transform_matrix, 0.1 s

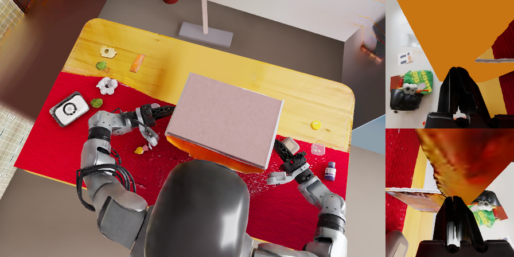R 302 -147 91, 63 78 -4, 4 2 100, 0. L 310 163 89, 56 -83 -4, -5 1 -100, 0. Camera 57 20 787, 29 10 -95, 30 -95 -1
right matrix: -0.778 0.041 0.626 0.302 0.627 0.016 0.779 -0.147 0.022 0.999 -0.038 0.091; gripper: 0.000
left matrix: -0.827 -0.053 0.559 0.310 -0.561 0.014 -0.828 0.163 0.036 -0.998 -0.042 0.089; gripper: 0.000

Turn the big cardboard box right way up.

right matrix: -0.793 0.043 0.608 0.301 0.609 0.002 0.793 -0.132 0.033 0.999 -0.027 0.094
left matrix: -0.837 -0.044 0.545 0.310 -0.546 0.001 -0.838 0.149 0.036 -0.999 -0.025 0.094
